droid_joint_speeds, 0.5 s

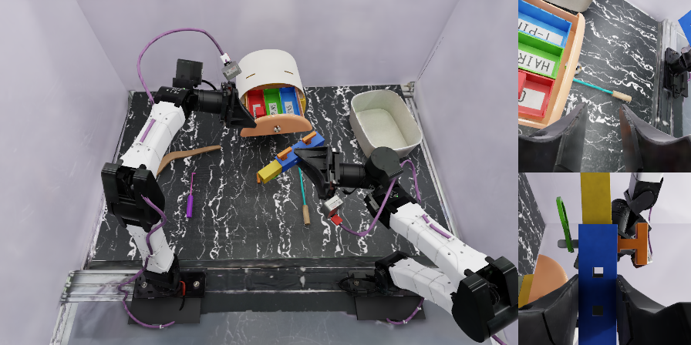R joints 25 57 33 28 -59 -87, 231 -52 312, 9 100 2, -2 -2 100, 32. L joints -13 105 101 -40 66 13, 376 62 284, 7 -96 -29, -87 -20 46, 33. Camera -178 25 951, 50 2 -86, 0 -100 -3

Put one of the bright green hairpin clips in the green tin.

[0.00, 0.00, 0.00, 0.00, 0.01, 0.01, 1.00, 0.02, -0.44, -0.84, 0.86, 0.07, -1.13, 0.73]
